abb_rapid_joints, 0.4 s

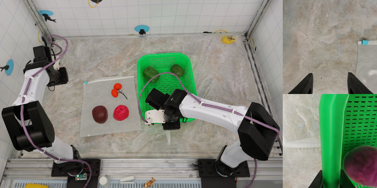R joints 56 88 61 -58 7 -38, 176 -88 93, 17 0 -99, 98 5 17, 16. L joints 13 90 69 -43 0 1, 365 396 143, 44 11 -89, 23 -97 0, 34. Camera -177 -10 947, 50 4 -87, 1 -100 -4
T_ROB_R: MoveAbsJ [55.8,88.0,60.9,-57.7,7.3,-37.7], vmax, fine, tool0;
T_ROB_R: g_MoveTo 15.7;
T_ROB_L: MoveAbsJ [12.9,89.5,68.7,-42.6,-0.1,0.7], vmax, fine, tool0;
T_ROB_L: g_MoveTo 34.3;

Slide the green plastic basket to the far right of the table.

T_ROB_R: g_MoveTo 0.0;
T_ROB_L: g_MoveTo 33.7;
